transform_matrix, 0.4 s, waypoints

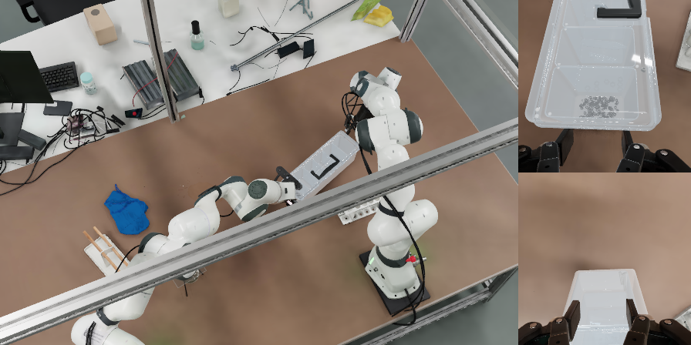R 519 -634 85, -19 51 -84, -94 -34 0, 55. L 386 -283 72, 20 -49 -85, -93 -36 -1, 55. Camera -693 316 2366, 46 -20 -86, -40 -92 0
right matrix: 0.288 -0.939 -0.187 0.519 -0.786 -0.343 0.514 -0.634 -0.547 -0.001 -0.837 0.085; gripper: 0.055
left matrix: 0.303 -0.932 0.200 0.386 -0.793 -0.364 -0.489 -0.283 0.528 -0.011 -0.849 0.072; gripper: 0.055

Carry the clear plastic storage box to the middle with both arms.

right matrix: 0.290 -0.936 -0.200 0.517 -0.773 -0.352 0.528 -0.630 -0.565 0.001 -0.825 0.085; gripper: 0.054
left matrix: 0.297 -0.933 0.203 0.386 -0.773 -0.360 -0.522 -0.284 0.560 -0.002 -0.828 0.085; gripper: 0.054
